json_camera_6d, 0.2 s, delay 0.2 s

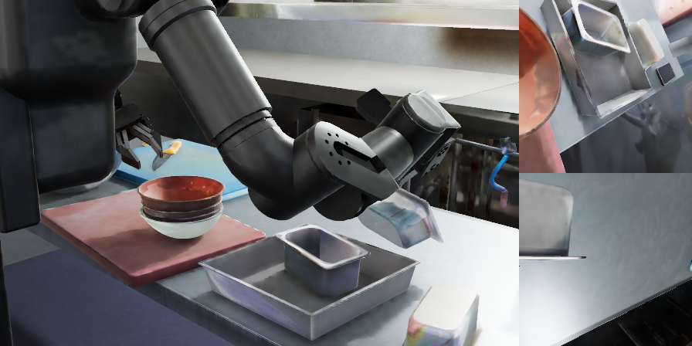R 258 16 1228, 0 40 92, 80 -55 24, 1. L -227 -35 1310, 59 68 -45, -81 45 -38, 45. Camera 533, 0 -96 -29
{"right": {"position": [0.258, 0.016, 1.228], "rotation": [-0.601, -0.735, 0.316, 0.800, -0.549, 0.243], "gripper": 0.001}, "left": {"position": [-0.227, -0.035, 1.310], "rotation": [0.057, -0.584, -0.810, -0.808, 0.450, -0.381], "gripper": 0.045}}

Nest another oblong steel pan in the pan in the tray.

{"right": {"position": [0.224, -0.010, 1.155], "rotation": [-0.867, -0.478, 0.141, 0.492, -0.865, 0.098], "gripper": 0.000}, "left": {"position": [-0.178, -0.048, 1.292], "rotation": [0.161, -0.935, -0.316, -0.623, 0.152, -0.767], "gripper": 0.046}}
